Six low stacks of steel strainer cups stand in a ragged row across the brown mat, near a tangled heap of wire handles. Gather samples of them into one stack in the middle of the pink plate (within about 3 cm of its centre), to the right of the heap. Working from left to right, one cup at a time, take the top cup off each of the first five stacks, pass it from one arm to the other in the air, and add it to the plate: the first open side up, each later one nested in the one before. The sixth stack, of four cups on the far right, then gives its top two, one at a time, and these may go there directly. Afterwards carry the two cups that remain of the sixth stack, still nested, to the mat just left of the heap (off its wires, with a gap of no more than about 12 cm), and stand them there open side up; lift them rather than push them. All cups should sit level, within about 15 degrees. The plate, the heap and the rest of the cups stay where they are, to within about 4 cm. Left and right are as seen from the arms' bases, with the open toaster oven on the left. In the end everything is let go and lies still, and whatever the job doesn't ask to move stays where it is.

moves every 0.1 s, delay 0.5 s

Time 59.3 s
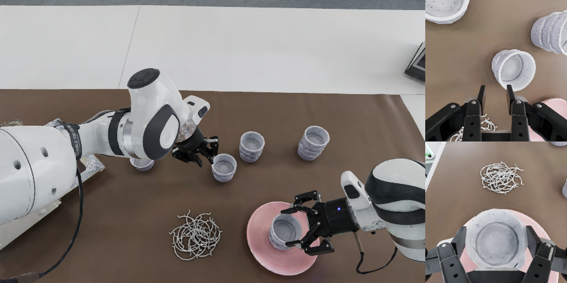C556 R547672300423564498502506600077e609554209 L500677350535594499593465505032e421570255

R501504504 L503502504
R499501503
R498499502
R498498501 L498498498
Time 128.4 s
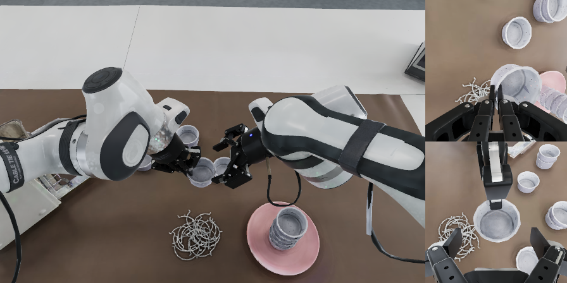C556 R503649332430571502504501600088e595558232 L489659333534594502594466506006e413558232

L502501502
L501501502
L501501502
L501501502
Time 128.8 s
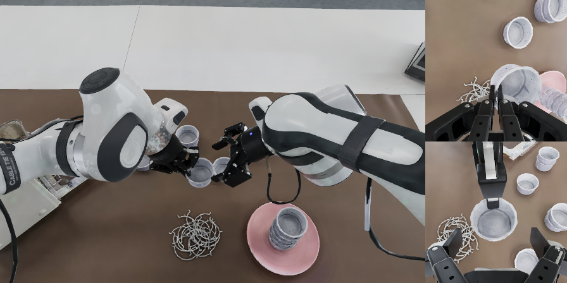C556 R502649333429571502503501600088e595558233 L488659332534594502594466507006e413558231

L501501502
L501501502
L502501502
L502501502
L502501502
L502501502
L502501502
L502500502
L501499502
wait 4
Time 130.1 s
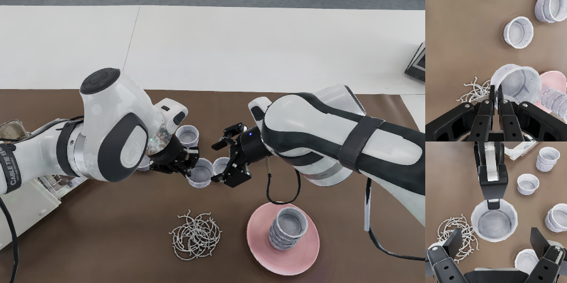C556 R502649333429571502503501600088e595558233 L488659332534594502594466507006e413558231

hold
R494505500
R488511500
R481519501
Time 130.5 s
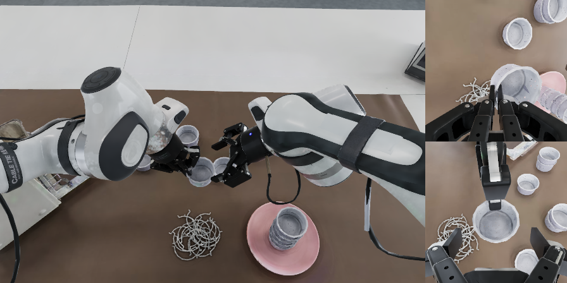C556 R502649333429571502503501600088e595558233 L488659333534594502594466507006e413558232

R475526503
R474529505
R473528506
R479520508
R485513508
R489507507
R491505505
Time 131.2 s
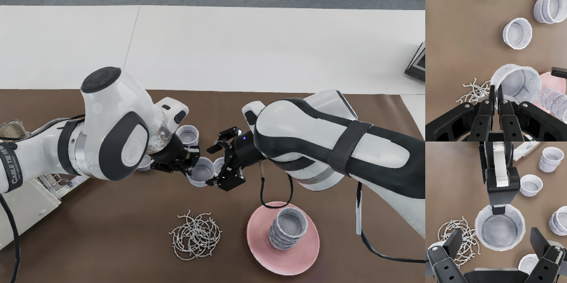C556 R498652331429571501503501600088e594559234 L488659333534594502594466507006e413558232

R492504505
R492505505
R494505505502500500460
R496505504501500500460
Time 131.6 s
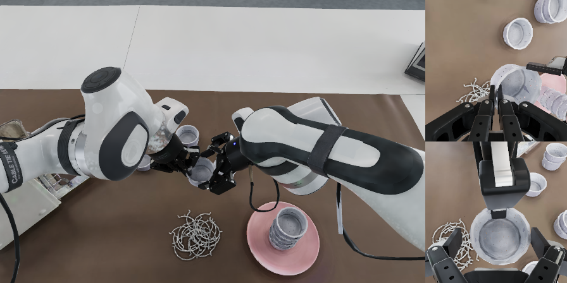C556 R494657332429571501503502600088e591561238 L488659333534594502594466507006e413558232

R499503503501500500460
R500502500500500500460
R501501500500500500460 L502499500
R501501500500500500460 L502499499
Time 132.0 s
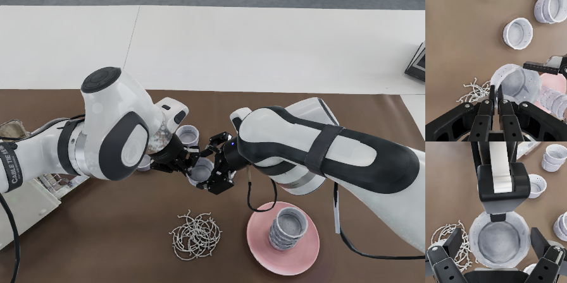C556 R493657332429571501503501600088e591561238 L488659333534594502594466507006e413558232

L502499499
L502499499
L502499499
L502499499
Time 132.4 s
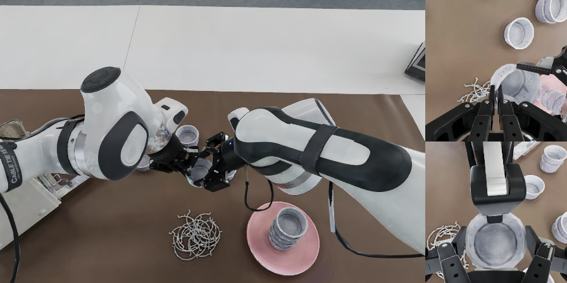C556 R492658333429570502503500600076e590561239 L487660333534594502594466507006e413558232

L502499499500500499526
L502499499500500499526
L502499499500500499526
L501500500500500499515
R500497499
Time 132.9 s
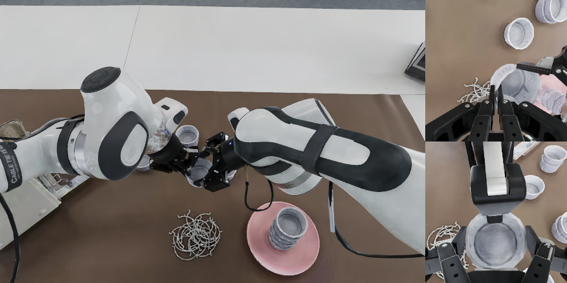C556 R492658333429570503503500600076e590561239 L487660333534594502594466507006e413558232

R500495499 L497501500
R500495499 L498501500
R500495499 L498501500
R500495499 L497501500
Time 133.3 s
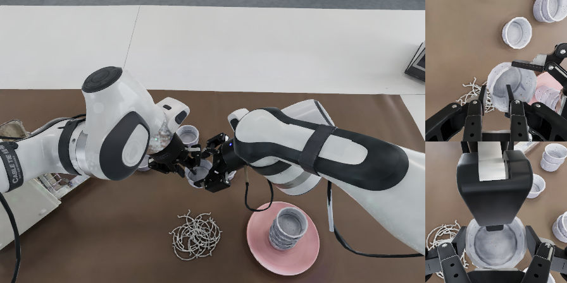C556 R492659333429571502503500600076e590562240 L489659333534594502594466506031e413558232

R500496499 L498501500
R501497498 L498501500
R501498498 L499502499
R501498498 L497496498
R501498498 L495490498
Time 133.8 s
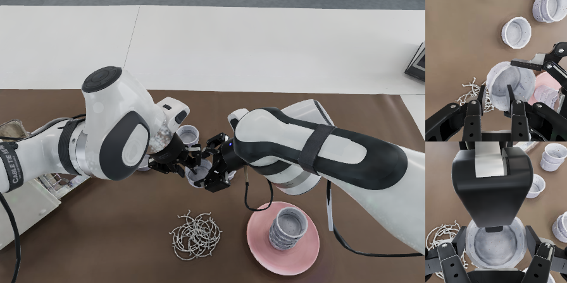C556 R492659334429571502503500600076e590562240 L489659333534594502594466506032e413558232

R501499497 L490478498
R501500497 L486467497
R509500493 L476461496500500501540
R517499489 L468458495499501501540
R518498489 L472468495499501501540
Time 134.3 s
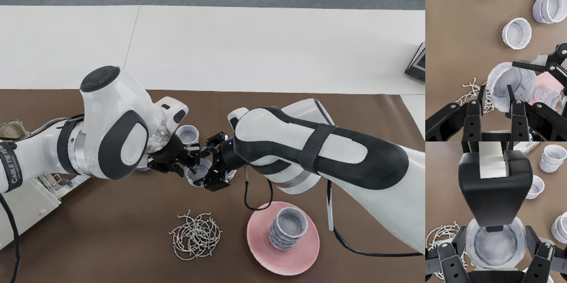C556 R492658334429570502503500600076e590562240 L488659333535594502594465506032e413558232

R529495485 L470475496499501501540
R538493482 L469481496498501501530
R542493479 L468486495498501501517
R547492476 L466486495
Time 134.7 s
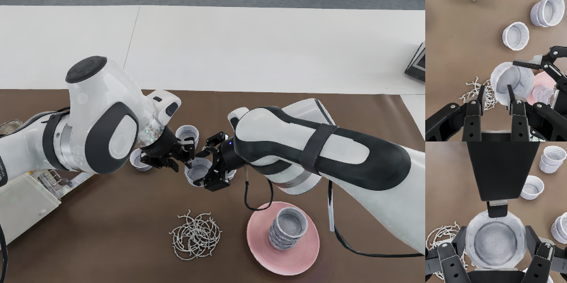C556 R492658333429570503504500600076e590561239 L484652334535594503593465507039e411557228

R548491474 L465485494
R548491473 L465484493
R548490472 L464484492
R548490471 L464484492
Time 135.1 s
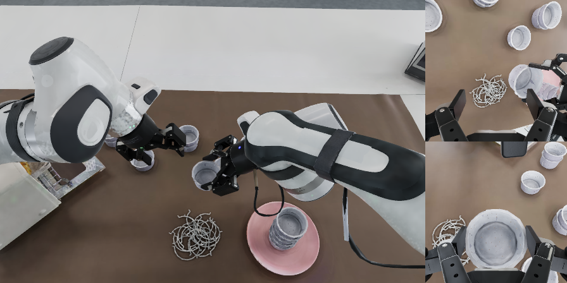C556 R498657330429571504505500600076e593559234 L475645335535593504593464506086e408556224

R548490472 L464485491
R549491472 L464485491
R549491472 L463486491
R549492472501498500490 L463486492
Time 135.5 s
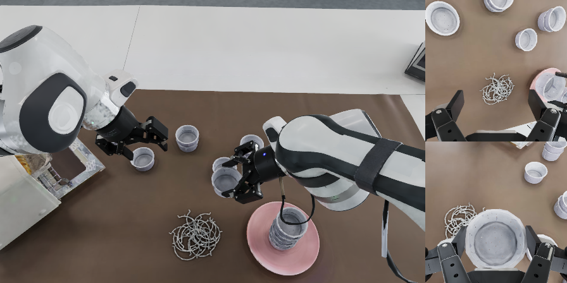C556 R511655324429571503505500600076e599556225 L465641336535593503593464506089e406555221

R550492471 L463486492
R552493470501497498490 L463485492498500502500
R551493471501497497490 L464485493498501503500
R539495477501497497490 L473488493498501503500
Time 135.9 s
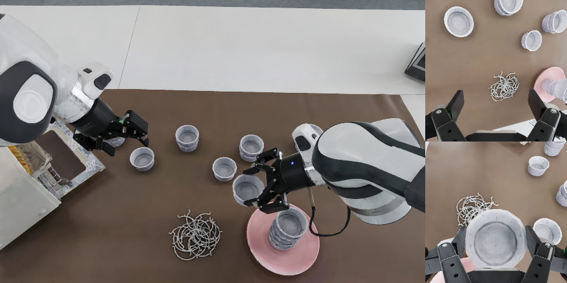C556 R523652317428570504505500600076e604555214 L455637336536593503593464506089e404555218

R532504480500498497490 L475488495498501503500
R527512483500498497490 L478489496498501504500
R526518485500497497490 L478490496498501504500
R525518487500497497490 L479490496499501504500
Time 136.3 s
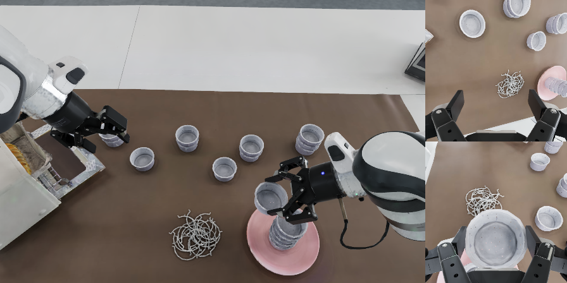C556 R536650311427568504505500600076e609555203 L445634336537593503593463506089e403555216

R523514490500497497490 L480491496499501504500
R518511492500498497490 L482492495498501504500
R513510494500498497490 L484492494498501504500
R511509495500498497490 L485493495498501505500
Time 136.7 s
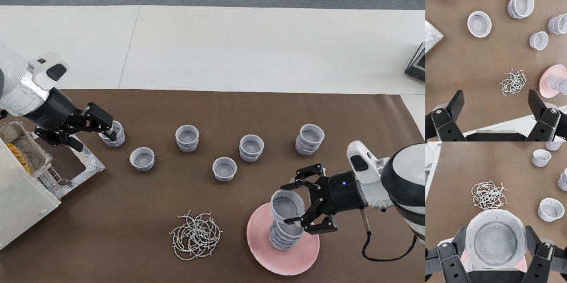C556 R543650306427568505506499600076e611556196 L439632336538593503592462506089e402555215

R510510497501498497490 L485493495498500505500
R509510499501498497490 L485493495498500505500
R509510501 L485493495498501505500
R508508502 L486494495498501505500
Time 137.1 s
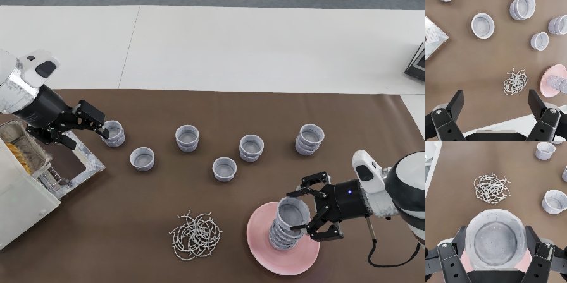C556 R547655304427568504505499600076e612556195 L436630336538592504592462506089e401555214

R508506503 L488495495498501505500
R507505503 L489496495498501505500
R507505504 L490496494498501505500
R507505504 L490496494498501505500
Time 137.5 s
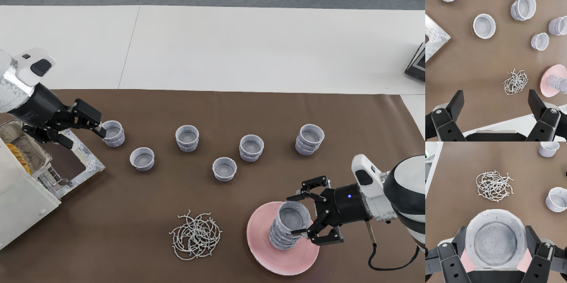C556 R548657302427568503504499600076e612556195 L434630337538592504592462506089e401555214

R507504504 L491496496498500504500
R506504503 L494496498499499503500
R505504502 L497498499
R504504502
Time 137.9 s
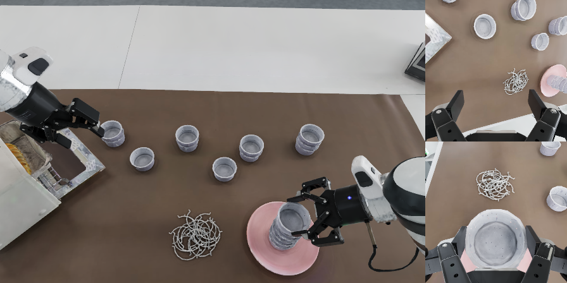C556 R548658302427569503504499600076e612556195 L434629336538592503592462506089e401555214

R503504501
R501503501 L502501499
R500501501 L502501499
L502501499
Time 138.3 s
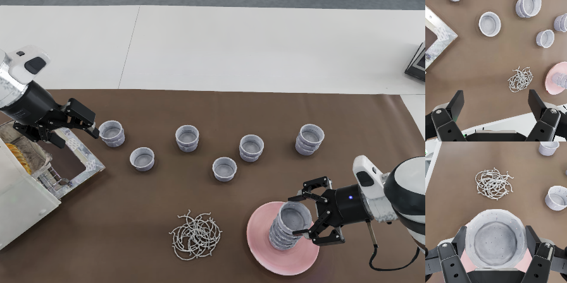C556 R549658302428569504504498600076e611556196 L431628335535594502594465505089e401555214

R499499502 L502501499
R499498502 L502501499
R499498502
R499499501
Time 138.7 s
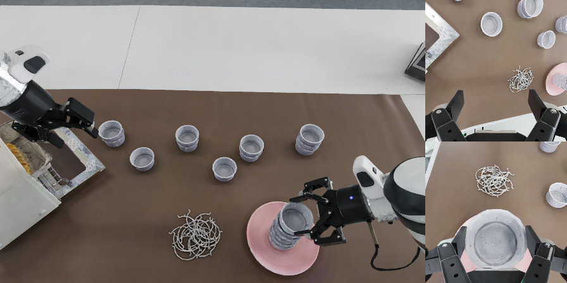C556 R550659302429570503503499600076e611556196 L431628335534594502594466507089e401555214

hold
hold
hold
hold
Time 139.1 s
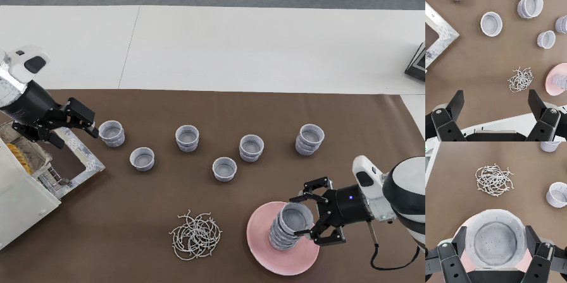C556 R550659303429570503503499600076e611556196 L431628335534594502594466507089e401555214

hold
R499504499
R499508499
R498512498
R498515498
R498512499
R498508500
R497503500
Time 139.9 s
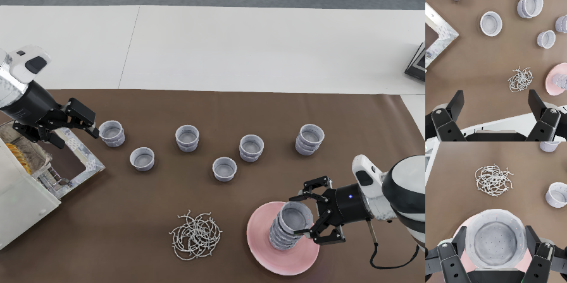C556 R550659303429570503503499600076e611556197 L431628335534594502594466507089e401555214

R497501500501502502490
R497501500501502502514
R497501499501502502513
R497501498500501501513
